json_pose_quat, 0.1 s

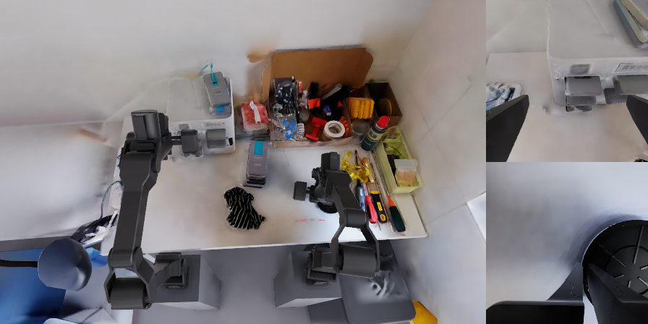R 247 -260 20, 20 -4 -98, -19 -98 0, 3. L 353 214 277, 77 -2 -64, -1 -100 2, 85. Camera -120 -2 940, 50 0 -87, -2 -100 -2
{"right": {"position": [0.247, -0.260, 0.020], "rotation": [0.011, 0.990, -0.094, 0.104], "gripper": 0.003}, "left": {"position": [0.353, 0.214, 0.277], "rotation": [0.012, 0.905, 0.000, 0.425], "gripper": 0.085}}

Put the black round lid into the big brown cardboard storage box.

{"right": {"position": [0.248, -0.260, 0.035], "rotation": [0.014, 0.989, -0.095, 0.113], "gripper": 0.000}, "left": {"rotation": [0.012, 0.905, -0.001, 0.425], "gripper": 0.086}}
